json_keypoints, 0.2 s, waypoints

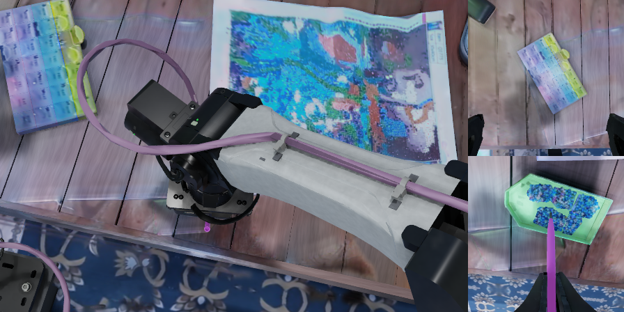R 158 22 62, -1 -1 -100, 14 -99 1, 6. L 276 353 317, 45 -1 -89, 1 -100 2, 90. Camera -5 5 717, 34 0 -94, 21 -97 8
{"right": {"points": [159.3, 23.1, 181.9, 156.3, 34.7, 61.8, 159.9, 9.4, 62.0]}, "left": {"points": [222.6, 354.5, 424.4, 276.8, 298.0, 318.2, 276.1, 407.5, 316.1]}}

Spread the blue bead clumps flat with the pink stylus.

{"right": {"points": [159.2, 22.8, 187.0, 157.3, 33.5, 67.1, 160.1, 13.7, 66.9]}, "left": {"points": [222.5, 354.5, 424.4, 276.8, 297.9, 318.3, 276.2, 407.5, 316.2]}}
